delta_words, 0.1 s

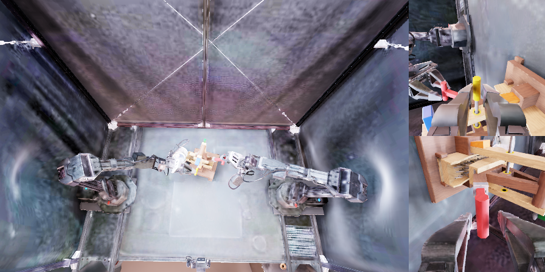R 113 945 315, -65 70 29, -67 -71 19, 29. L -40 987 259, 93 37 -7, -36 93 10, 10. Camera 1142, 1 91 42, 100 -1 0

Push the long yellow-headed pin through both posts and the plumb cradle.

R right 0 open 1 L right 3 away 9 tipaway 0 close 10
